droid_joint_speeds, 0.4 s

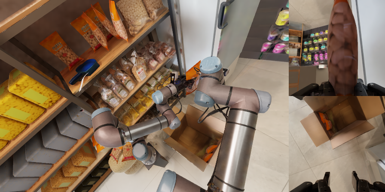R joints 109 -73 58 -87 -101 42, 588 37 1124, 27 -13 -96, 39 92 -1, 44. L joints 72 -94 121 -192 -81 0, 624 239 1127, 96 -15 -24, 16 99 2, 29. Camera 158 -98 1805, 18 60 -78, 69 -64 -34

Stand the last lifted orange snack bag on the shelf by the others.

[0.00, 0.00, 0.00, 0.00, 0.00, 0.00, 0.50, -0.02, -0.24, -0.39, 0.61, 0.50, -0.12, 0.67]
